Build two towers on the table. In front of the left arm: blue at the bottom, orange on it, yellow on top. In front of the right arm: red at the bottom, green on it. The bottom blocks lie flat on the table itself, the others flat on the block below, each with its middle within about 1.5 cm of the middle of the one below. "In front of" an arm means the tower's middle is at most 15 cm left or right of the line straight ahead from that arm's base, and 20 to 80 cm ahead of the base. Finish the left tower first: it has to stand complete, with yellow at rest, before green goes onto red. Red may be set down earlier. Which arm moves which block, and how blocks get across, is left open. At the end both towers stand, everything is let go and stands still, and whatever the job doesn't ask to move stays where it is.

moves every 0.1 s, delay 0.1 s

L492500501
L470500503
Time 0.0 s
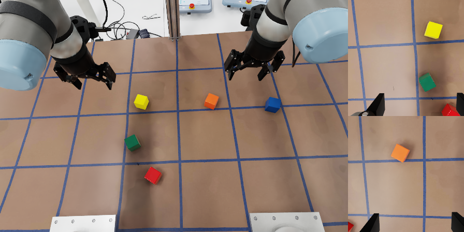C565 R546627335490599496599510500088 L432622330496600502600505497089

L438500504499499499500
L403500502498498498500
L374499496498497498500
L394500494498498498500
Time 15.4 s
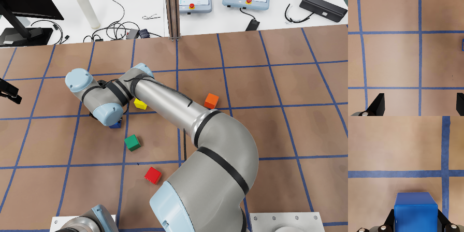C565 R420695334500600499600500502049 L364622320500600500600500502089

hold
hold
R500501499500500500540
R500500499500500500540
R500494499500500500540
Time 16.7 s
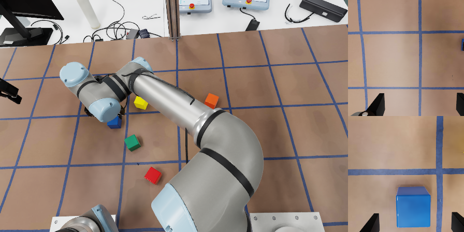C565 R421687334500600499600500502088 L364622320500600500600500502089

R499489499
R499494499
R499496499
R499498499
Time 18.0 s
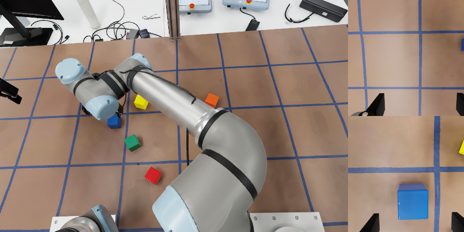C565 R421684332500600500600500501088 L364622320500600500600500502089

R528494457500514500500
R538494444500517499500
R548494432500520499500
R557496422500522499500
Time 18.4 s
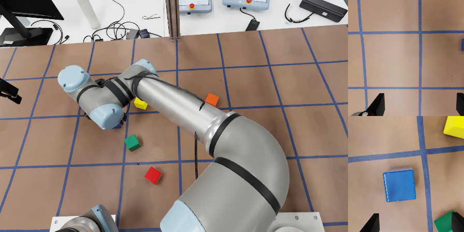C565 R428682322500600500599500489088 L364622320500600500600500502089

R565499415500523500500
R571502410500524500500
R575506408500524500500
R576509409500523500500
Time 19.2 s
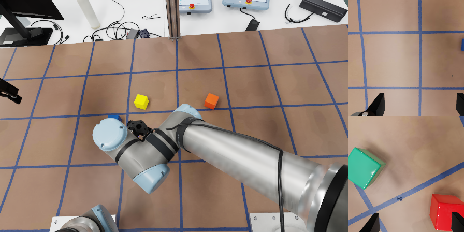C565 R460683281499600500589500454088 L364622320500600500600500502089

R530507469500507500500
R518505482500504500500
R509503491
R505503495
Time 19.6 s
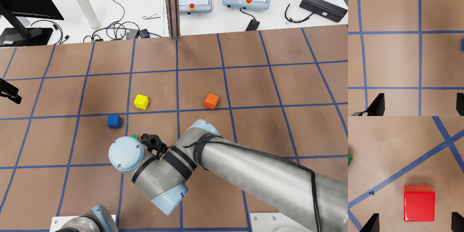C565 R466684274499600500586501449088 L364622320500600500600500502089

R502502498
hold
hold
R499500502
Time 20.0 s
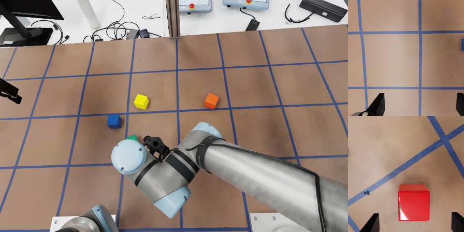C565 R467685273499600500586501448088 L364622320500600500600500502089

R499500502
R499500502
R499500502
R499500501
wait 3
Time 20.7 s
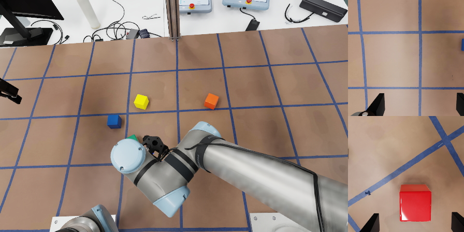C565 R467685274499600500586500449088 L364622320500600500600500502089

hold
R501509500
R502527500
R503537500
R504533499
R503524499
R502514499
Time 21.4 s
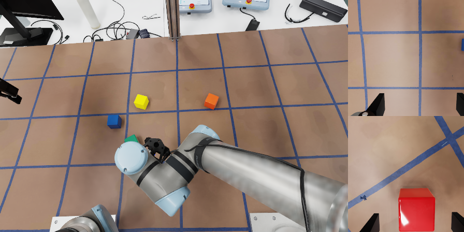C565 R467692274499600500586501448088 L364622320500600500600500502089

R502508499
R501504499
R501502499
hold
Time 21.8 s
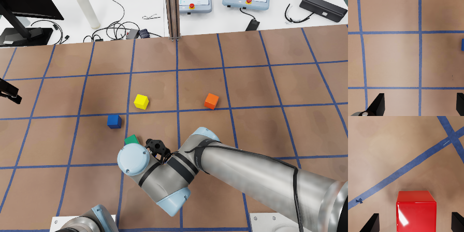C565 R468694273499600500586501448088 L364622320500600500600500502089

hold
hold
hold
R500505500500501500460
R500510500500501500460
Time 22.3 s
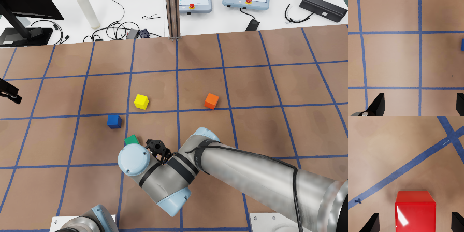C565 R468694273499600500586500449088 L364622320500600500600500502089

R500511500500501500460
R500510500
R500506500500500500460
R500504500500500500460
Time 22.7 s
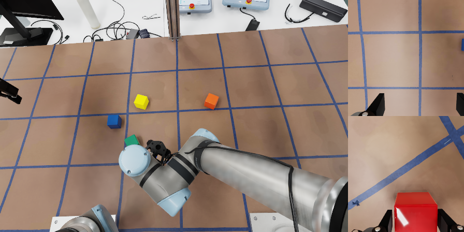C565 R468697273499600500585501448049 L364622320500600500600500502089

R500502500500500500460
R500496500500500499460
R500489500500500499460
R500484500
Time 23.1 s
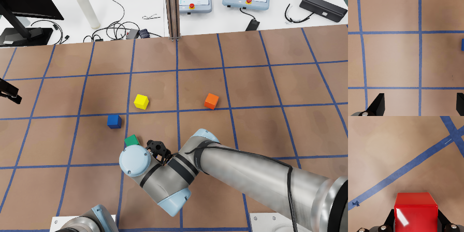C565 R468697273500600500585500448049 L364622320500600500600500502089

R500478500
R498474501
R498473501
R498472501
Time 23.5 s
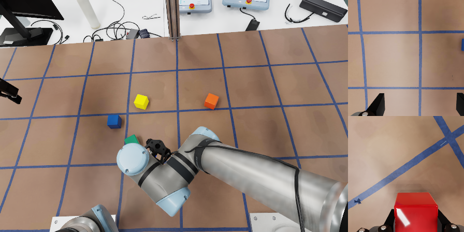C565 R468692273500600500585499448049 L364622320500600500600500502089

R498472500
R499478500
R499484500
R499490500
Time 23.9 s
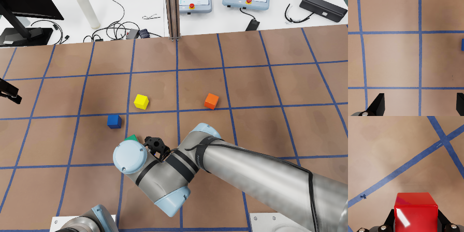C565 R468687273500600500585499448049 L364622320500600500600500502089

R498493500
R498495500
R498497500
R499498500
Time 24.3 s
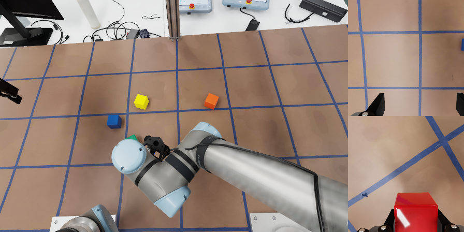C565 R468685273500600500585500448049 L364622320500600500600500502089

hold
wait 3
R502501503
R507501509500498500490
R515500519500497500490
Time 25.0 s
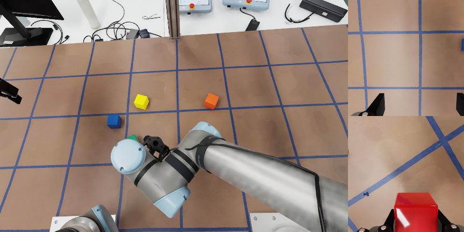C565 R468685274500600500586500448049 L364622320500600500600500502089

R526499530500495500490
R537498541499492500490
R549498551499490500490
R560497558499488500490
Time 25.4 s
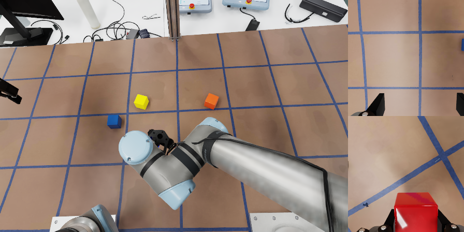C565 R474684281500600500588500452049 L364622320500600500600500502089

R571497563499486500490
R580497565500485500490
R589497565500484500490
R596497563500483500490
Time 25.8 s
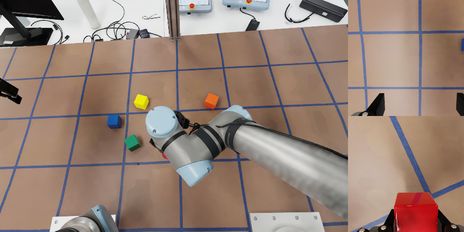C565 R491683297500600500593500463049 L364622320500600500600500502089

R601497559500482500490
R605497554499482500490
R606497547499482500490
R605498540499483500490
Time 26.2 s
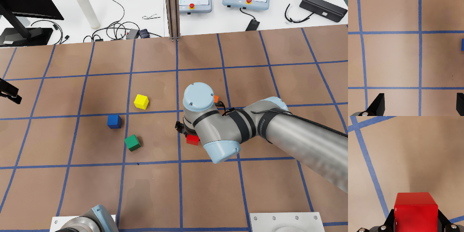C565 R515682311500600500597500477049 L364622320500600500600500502089

R602498532500483500490
R597498524500484500490
R589499518500485500490
R579499513500487501490
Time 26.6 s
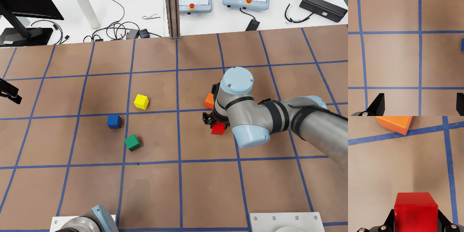C565 R539682319500600500600500491049 L364622320500600500600500502089

R568499508500489501490
R555500505500491501490
R540500502500494500490
R525501501500496500490
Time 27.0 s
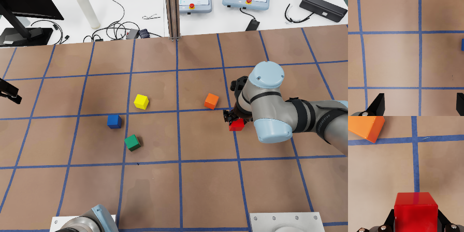C565 R555681321500600500600500500049 L364622320500600500600500502089

R514501500
R508501500
R504501499
R502501499
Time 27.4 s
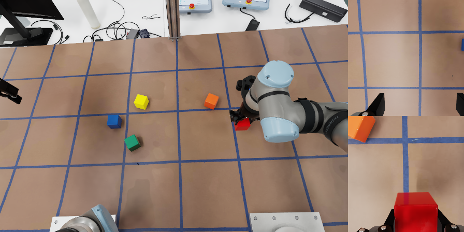C565 R558681322500600500600500502049 L364622320500600500600500502089

hold
hold
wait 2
R500515501
R500542501
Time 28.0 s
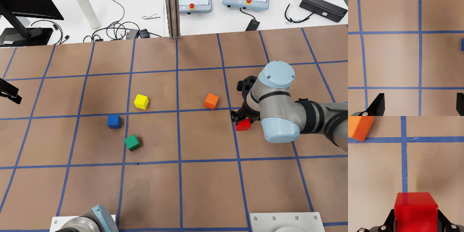C565 R558682321500600500600500502049 L364622320500600500600500502089

R500556500
R500550500
R499536499
R499520499
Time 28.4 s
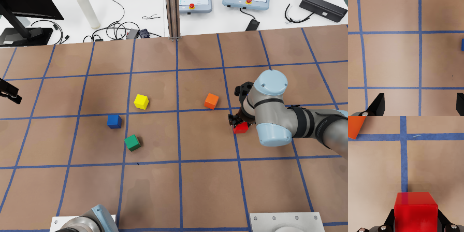C565 R558693322500600500600500502049 L364622320500600500600500502089

R499510499
R499505500
R500503500
hold
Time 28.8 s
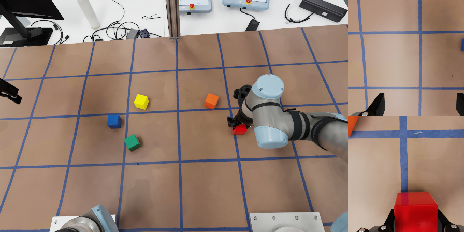C565 R558695322500600500600500502049 L364622320500600500600500502089

hold
hold
hold
hold
R500499500500500500540
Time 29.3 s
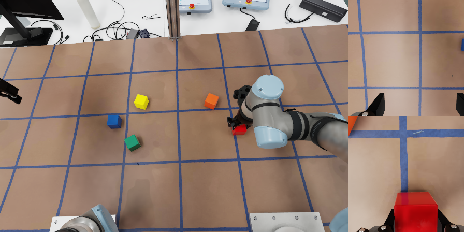C565 R558696322500600500600500502049 L364622320500600500600500502089

R500499500500500500540
R500493500500500500540
R500486500500500500540
R500481501500500500533
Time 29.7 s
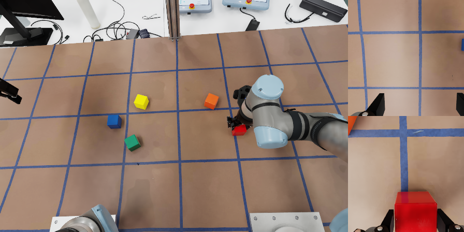C565 R558695321500600500600500502070 L364622320500600500600500502089

R500477501500500500518
R500475501
R500475501
R500474501
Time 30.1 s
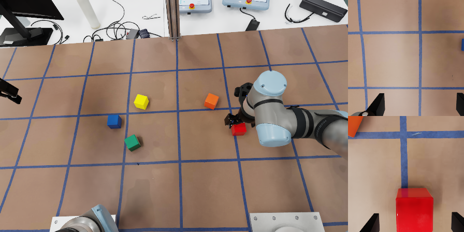C565 R558690321500600499600500502088 L364622320500600500600500502089

R500478501
R500483501
R500489501
R500494501
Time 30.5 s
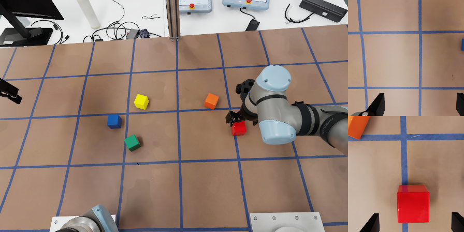C565 R559685321500600499600500502088 L364622320500600500600500502089

R499497501
R499498501
R499499501
R500499501
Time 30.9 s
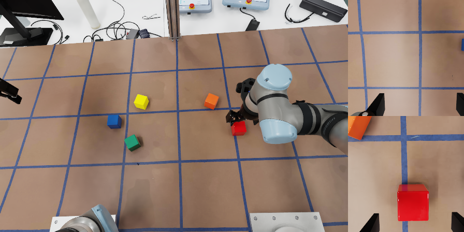C565 R558684321500600499600500502088 L364622320500600500600500502089

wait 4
R498500504500502500500
R492499516500506500500
R482497532500512500500
R470497550500518500500
R458497564500524500500
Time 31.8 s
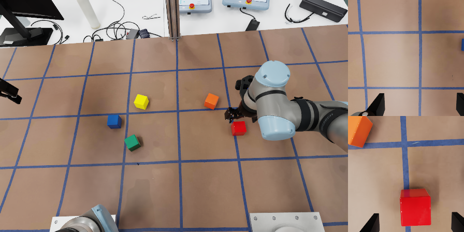C565 R556684326500600500600500496088 L364622320500600500600500502089

R448499574500528500500
R440502576500530500500
R438505572500529500500
R442507561499526500500
